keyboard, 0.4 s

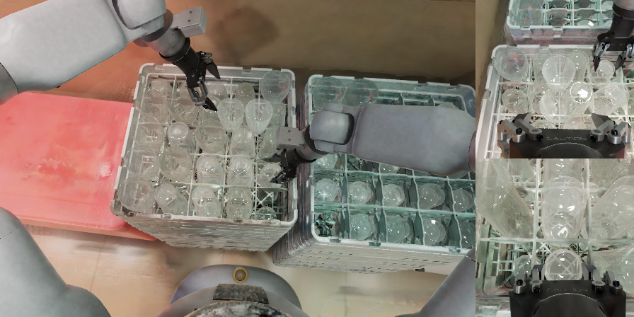R 98 829 284, -32 95 2, 5 -1 100, 57. L -51 661 432, 42 91 -3, -6 0 -100, 94. Camera 1590, 0 93 36, 100 0 0

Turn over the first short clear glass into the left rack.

R> d1 r1 z15
